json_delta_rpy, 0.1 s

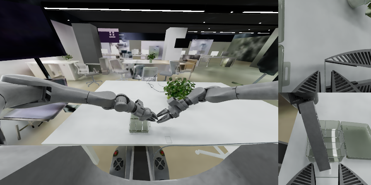R 188 -142 111, 3 71 -71, 100 -4 1, 44. L 185 -120 113, 24 -69 -68, -3 -71 71, 19. Base. Camera -240 24 601, 87 -2 -50, -2 -100 2

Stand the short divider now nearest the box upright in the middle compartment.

{"right": {"grip": 0.35}, "left": {"grip": 0.02}}
